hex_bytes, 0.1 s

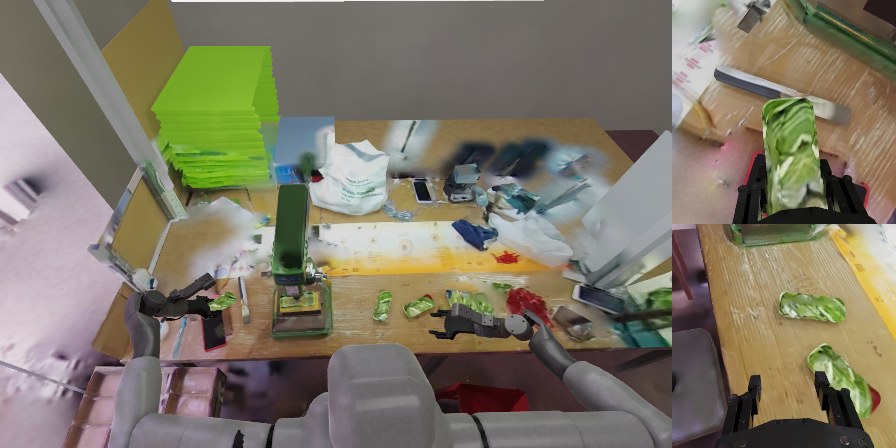R 331 1041 408, -75 59 29, 23 -17 96, 51. L -428 1075 481, 41 83 37, 66 1 -75, 48. Camera 1173, 0 78 62, 100 0 0

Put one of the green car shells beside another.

80080080080080080049088795D80D7567BB8EF7F4
